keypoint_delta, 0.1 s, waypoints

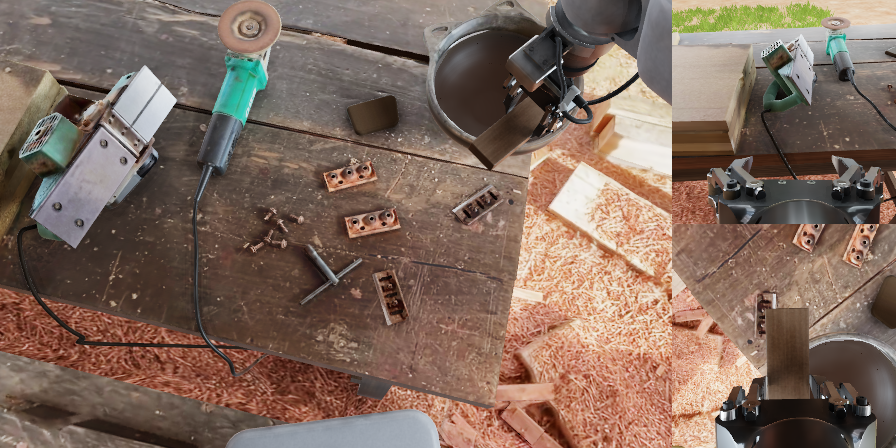R 264 727 449, 1 100 8, -64 -6 77, 46. L -474 731 113, 20 59 78, 97 2 -26, 88. Camera 885, 0 93 37, 100 0 0

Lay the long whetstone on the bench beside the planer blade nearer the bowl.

R491500431495499517501501479
